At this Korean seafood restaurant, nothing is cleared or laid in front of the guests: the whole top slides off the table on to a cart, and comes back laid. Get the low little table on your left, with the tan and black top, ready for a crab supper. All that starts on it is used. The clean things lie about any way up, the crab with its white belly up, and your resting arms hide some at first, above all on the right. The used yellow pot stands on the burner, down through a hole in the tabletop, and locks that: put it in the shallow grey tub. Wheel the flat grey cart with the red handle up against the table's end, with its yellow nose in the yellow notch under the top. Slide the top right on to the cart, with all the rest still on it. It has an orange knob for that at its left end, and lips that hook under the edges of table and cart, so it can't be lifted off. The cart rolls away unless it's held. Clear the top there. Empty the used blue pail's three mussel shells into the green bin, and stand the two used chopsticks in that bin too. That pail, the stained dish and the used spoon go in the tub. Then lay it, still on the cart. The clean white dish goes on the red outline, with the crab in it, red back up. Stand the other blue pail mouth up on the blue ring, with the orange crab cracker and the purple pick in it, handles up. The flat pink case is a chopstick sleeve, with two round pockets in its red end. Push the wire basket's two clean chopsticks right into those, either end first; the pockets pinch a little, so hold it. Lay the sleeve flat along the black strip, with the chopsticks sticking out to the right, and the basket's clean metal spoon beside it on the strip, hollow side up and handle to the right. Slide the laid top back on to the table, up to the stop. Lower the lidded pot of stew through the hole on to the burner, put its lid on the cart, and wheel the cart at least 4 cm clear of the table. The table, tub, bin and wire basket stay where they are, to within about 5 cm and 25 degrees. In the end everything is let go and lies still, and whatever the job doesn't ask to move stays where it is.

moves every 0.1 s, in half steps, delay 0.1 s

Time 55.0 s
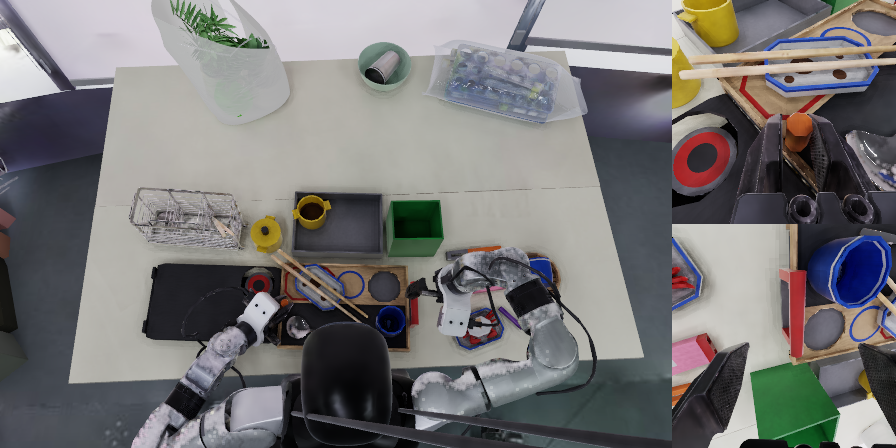C569 R541746307466594501406466503076e577695275 L474763309559550564573501432016e425730241

R502490501
R500494500
hold
hold
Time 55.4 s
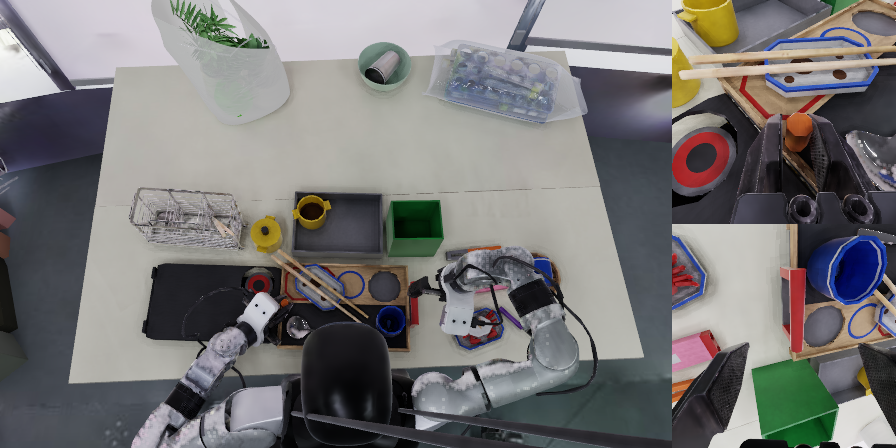C569 R542745307466594501406466503076e577694274 L474763309559550564573500432016e425730241

Re500500500
R494498502499502502500e500502500
R490500501497506505500e502504499
R486500502497508509500e502508499
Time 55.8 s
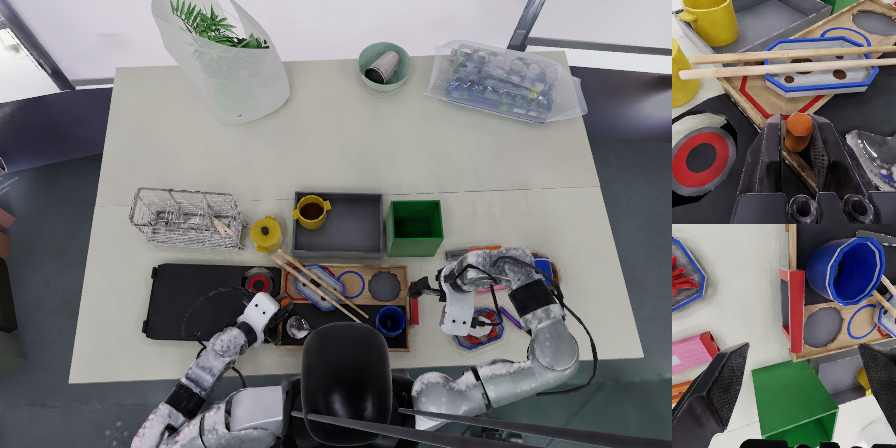C569 R541745307465594500406465505076e577695274 L474763309559550564573500432016e425730241

R480500502495512512500e504510499
R478498502494514514500e504512499
R474496504492516517500e504514499
R475496505491520519500e506516498
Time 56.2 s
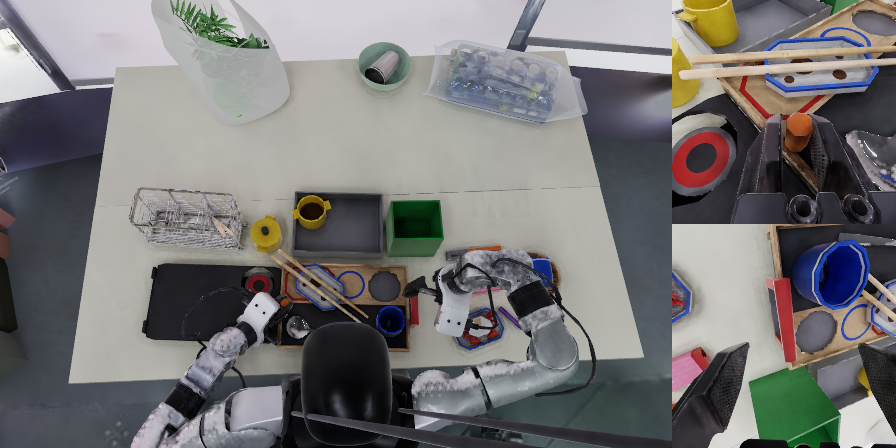C569 R538746306458591497410459515076e578697274 L474763309559550564573500432016e425730241

R472494504489522520500e505516496
R470492505488524522500e507518494
R472490504486526523500e507518494
R475490505484528524500e508520491
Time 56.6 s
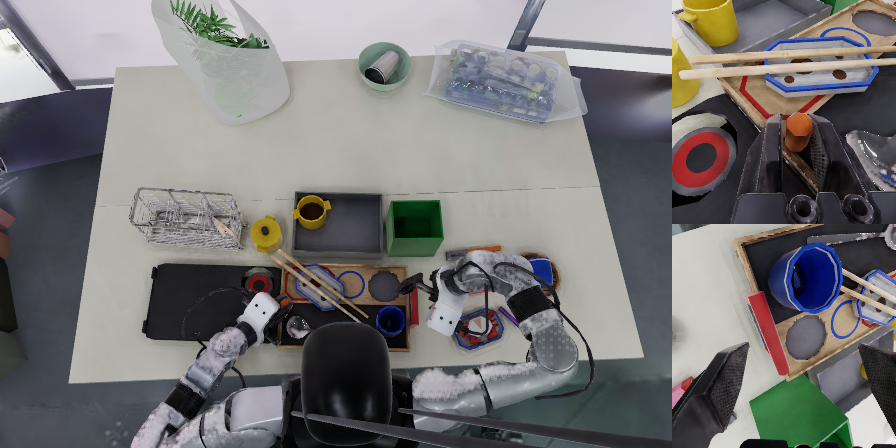C569 R535747306447585496419451533076e579700273 L474763309559550564573500432016e425730241

R476488505482530522500e507520489
R480488504480532523500e508518485
R485486505478534523500e508516483
R488486503477534521500e507516481
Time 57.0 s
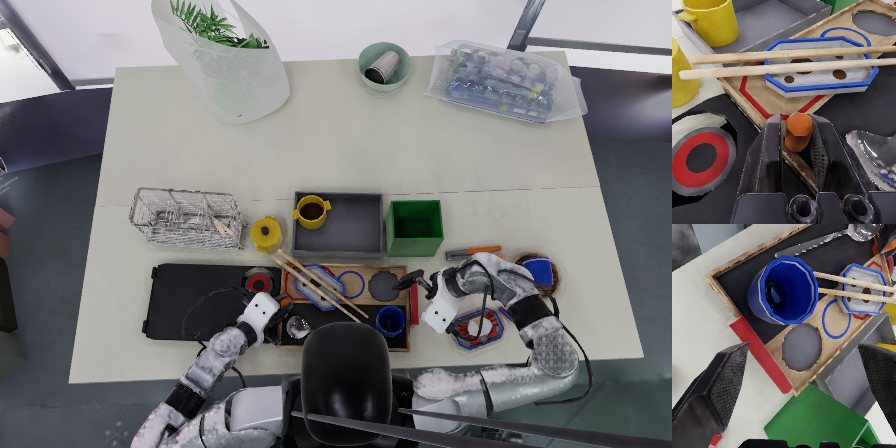C569 R532747305436577495435449556076e581704271 L474763309559550564573500432016e425730241

R492484502475534520500e508514479
R494484500474534518500e508512477
R498484499472534519500e505510475
R501484498472532517500e505506475
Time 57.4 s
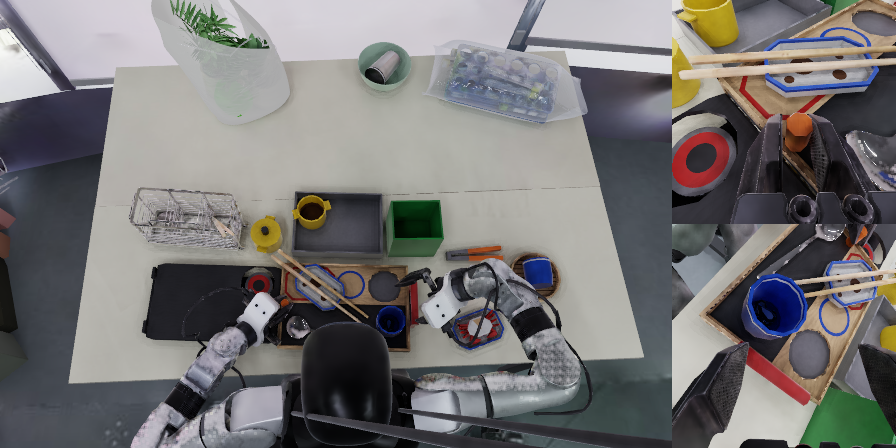C569 R532747304427568496455457578076e582707266 L474763309559550564573500432016e425730241

R503484497472530517500e505504475
R505484494471530515500e503502476
R504486493471528515500e503500476
R504486493472526512500e503498476
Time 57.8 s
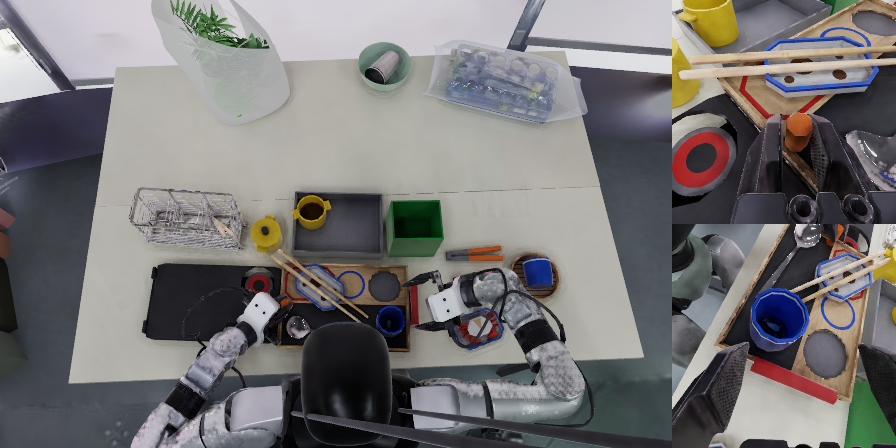C569 R534747302420560497476472593076e583708262 L474763309559550564573500432016e425730241

R505486490474522512500e502496479
R505486488476520509500e502496479
R503486491478518509500e501494481
R503486491479516508500e501494483
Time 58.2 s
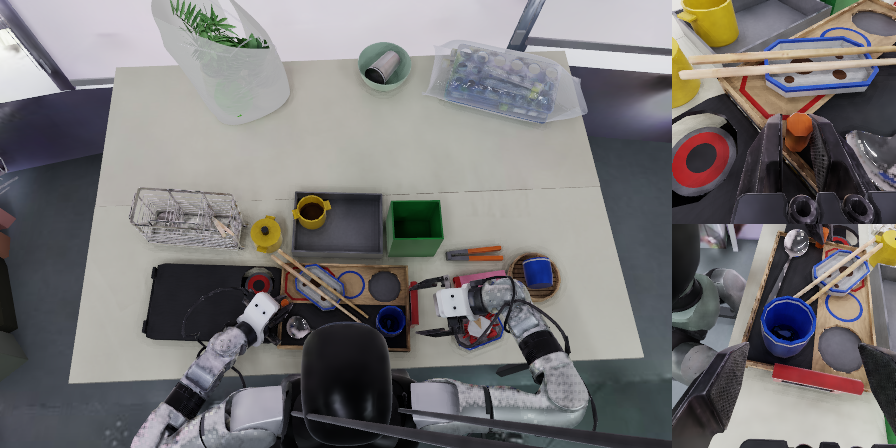C569 R535746300417555499491488599076e583707258 L474763309559550564573500432016e425730241

R503488491481514508500e500494487
R502490491483510507500e501494489
R500490494487508506500e500494492
R500492494490506503500e500496494
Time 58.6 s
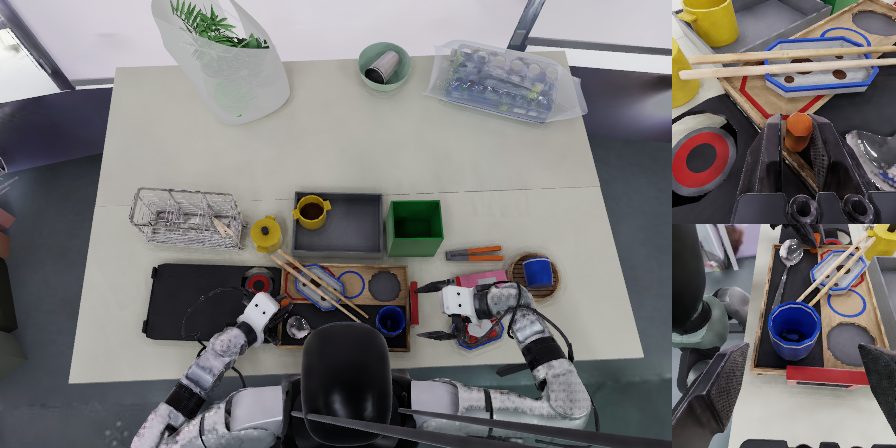C569 R536745298414551500500499600076e583706256 L474763309559550564573500432016e425730241

R500496494494502502500e500496494
R497496497e499498498
hold
hold
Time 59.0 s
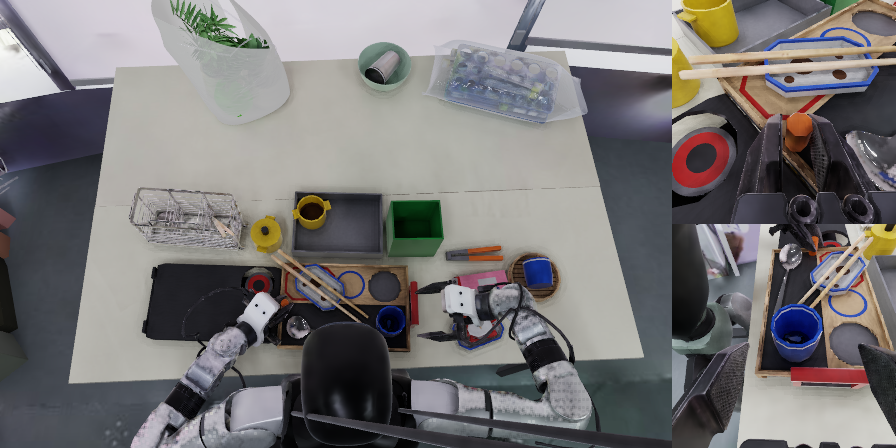C569 R536744298414551500501501600076e583706256 L474763309559550564573500432016e425730241

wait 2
R482524495
R467544495
R473544493
R476548488495500497500
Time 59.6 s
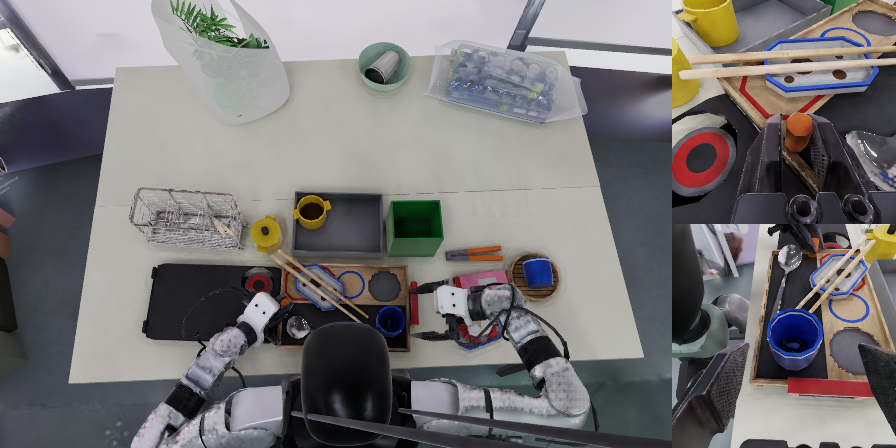C569 R532748298413549500500499600076e583708257 L474763309559550564573500432016e425730241

R476546488494502495500
R474542491496500495500
R478536490496498495500
R481528493
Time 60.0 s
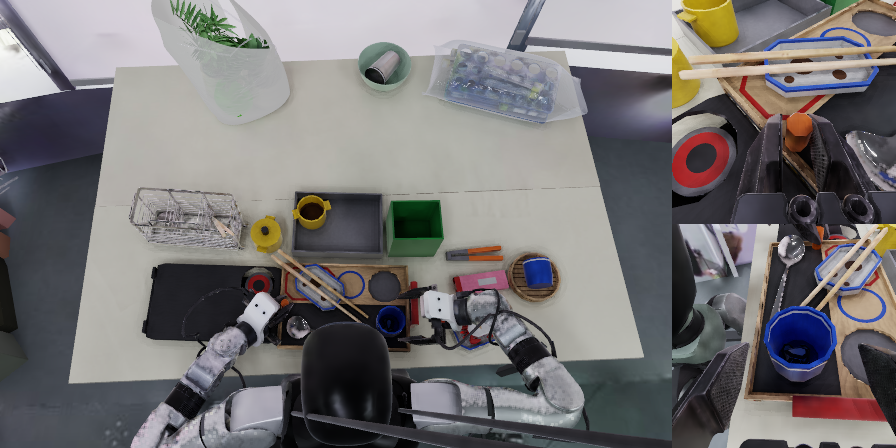C569 R527754297413550500501501600076e583713258 L474763309559550564573500432016e425730241

R484522494
R486518494
R486516496
R486514496
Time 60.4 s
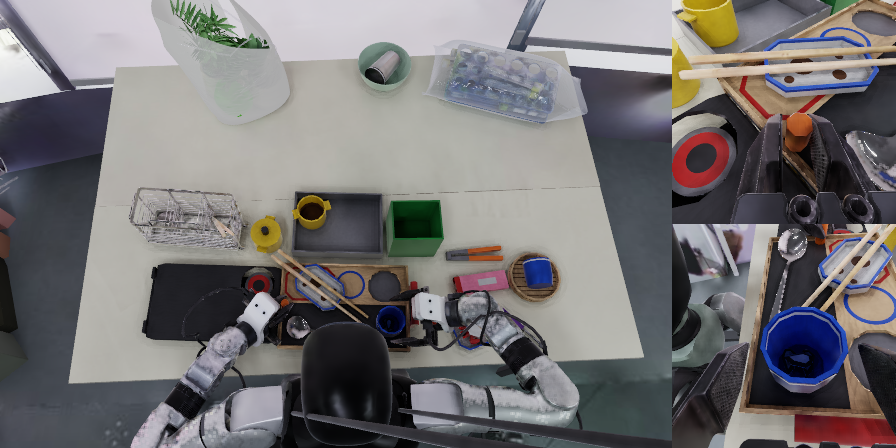C569 R524757297414550500501502600076e583717259 L474763309559550564573500432016e425730241

R486514496
R488512495
R493508496499500498460
R497506497501500498460
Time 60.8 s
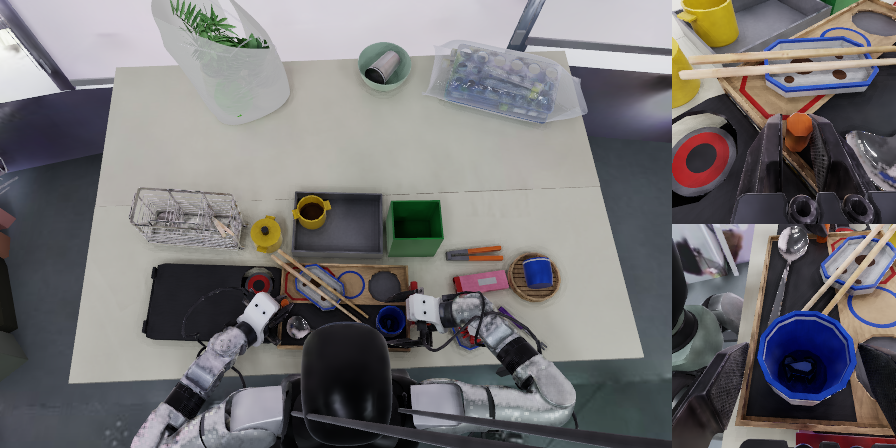C569 R522758297414551500501502600062e583718259 L474763309559550564573500432016e425730241

R499504496501498498460
R499504496501498498460
R499504496499498498460
R499504496499498498460
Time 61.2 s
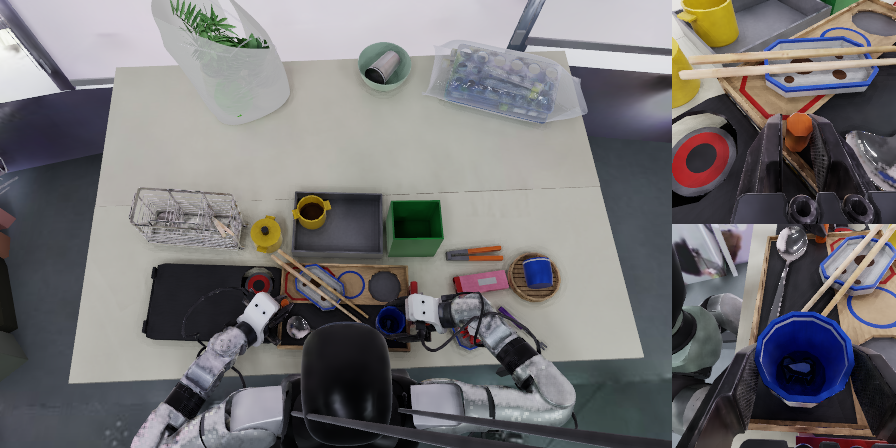C569 R522758297414551500501502600056e583718259 L474763309559550564573500432016e425730241

R499504496
R499502498
hold
hold
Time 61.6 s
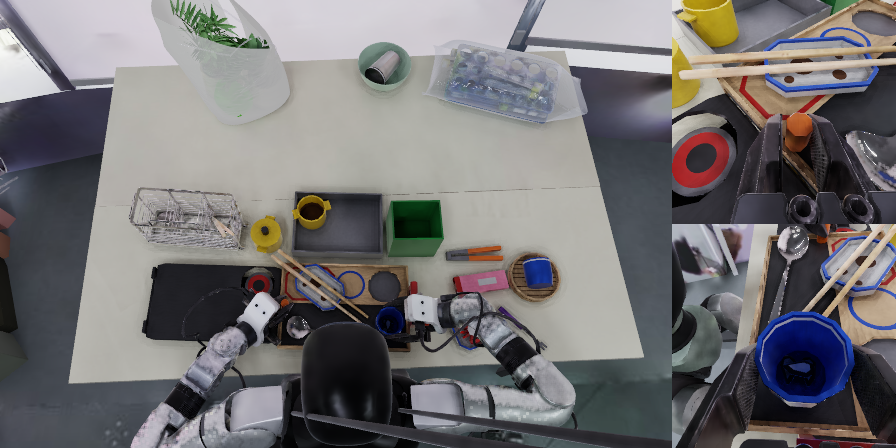C569 R522758297414551500501501600056e583717259 L474763309559550564573500432016e425730241

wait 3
R502478499
R502454499
R502428522508504500490
R496408549520506503490
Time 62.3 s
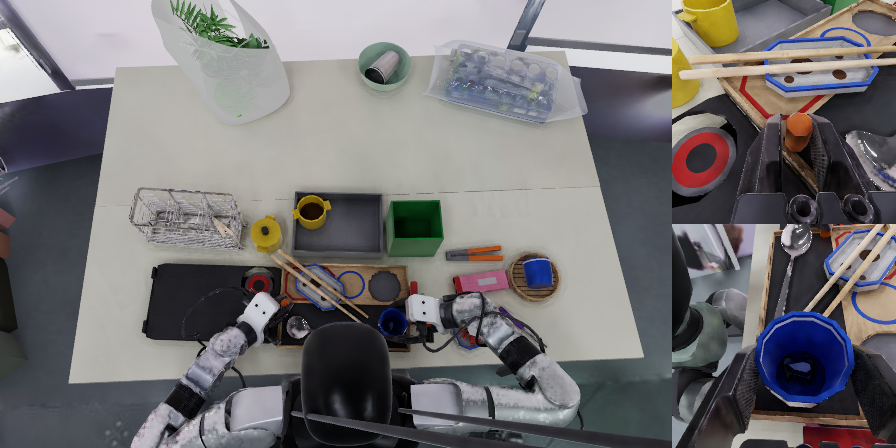C569 R523754297416554499501503600056e583713260 L474763309559550564573500432016e425730241

R502402577529510498490
R505402593536512494490
R510416597539514492490
R515432592539518491490
